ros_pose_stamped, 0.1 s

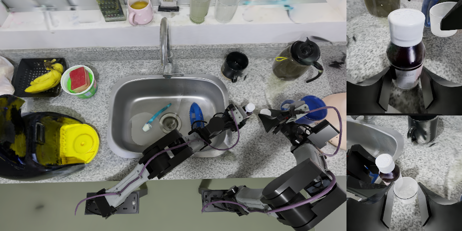R 324 -387 275, 86 46 -21, 45 -89 -9, 40. L 350 -328 199, 47 -88 2, -88 -47 0, 47. Camera 78 -20 1001, 32 0 -95, -2 -100 -1
right_pose: {position: {x: 0.3241, y: -0.3866, z: 0.2754}, orientation: {x: -0.764, y: -0.155, z: -0.601, w: 0.179}}
right_gripper: {position: 0.0398}
left_pose: {position: {x: 0.3498, y: -0.3279, z: 0.1995}, orientation: {x: 0.601, y: -0.362, z: 0.610, w: 0.368}}
left_gripper: {position: 0.0471}

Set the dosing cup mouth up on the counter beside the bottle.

right_pose: {position: {x: 0.3181, y: -0.4134, z: 0.2457}, orientation: {x: -0.744, y: -0.148, z: -0.636, w: 0.139}}
right_gripper: {position: 0.0276}
left_gripper: {position: 0.0023}
